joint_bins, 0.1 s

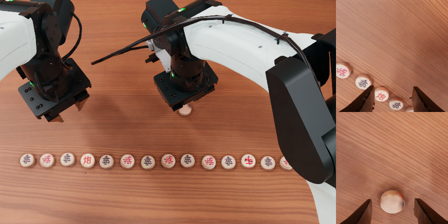R joints 36 127 95 -56 0 4, 353 -5 31, 4 1 -100, 51 -86 1, 43. L joints -8 100 69 -59 0 -45, 302 209 85, 0 0 -100, 62 -79 0, 33. Camera -7 20 707, 44 1 -90, 1 -100 0

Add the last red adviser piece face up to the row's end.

128 130 129 128 127 128 119 128 128 128 128 128 128 90
